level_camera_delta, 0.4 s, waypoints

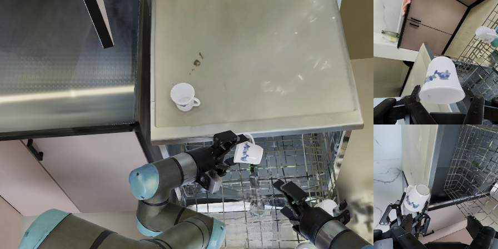R 78 1266 496, -55 43 72, 18 90 -41, 87. L -13 1272 635, 74 47 48, -29 87 -41, 70. Camera 713, -10 87 49, 99 12 0

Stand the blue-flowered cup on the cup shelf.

R485477492512492508501 L490509431464475464460
